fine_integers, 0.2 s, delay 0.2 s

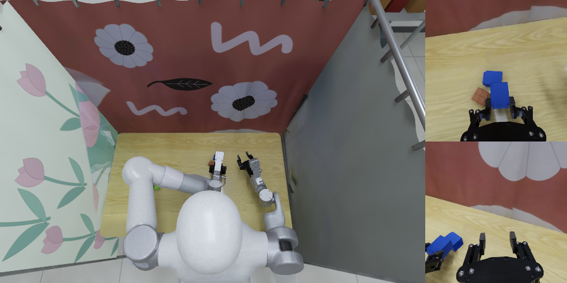R 441 -157 138, 91 33 -26, 36 -93 8, 41. L 410 -24 73, 70 -8 -71, -11 -99 0, 31. Camera 13 -3 1288, 41 1 -91, 0 -100 -1
44056,-15744,13771,-23194,-5133,-18043,4143,41004,-2440,7315,28588,-1616,11885,3083

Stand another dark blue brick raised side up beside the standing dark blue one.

44059,-15727,13782,-23189,-5130,-18033,4261,41243,-2323,8785,28555,-1533,11916,1798
